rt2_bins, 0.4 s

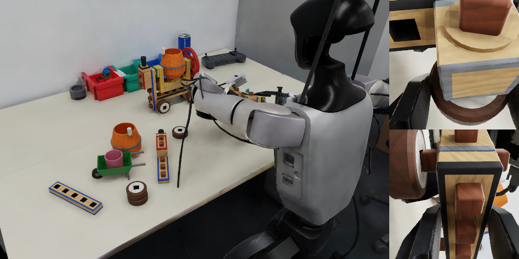R 274 -97 130, 65 76 3, 28 -28 92, 31. L 253 -52 108, -62 -60 -50, -78 49 39, 51. Camera -325 574 625, 67 -49 -57, -59 -81 0

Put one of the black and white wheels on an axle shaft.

0 128 128 127 126 130 129 255 128 129 125 130 123 131 223
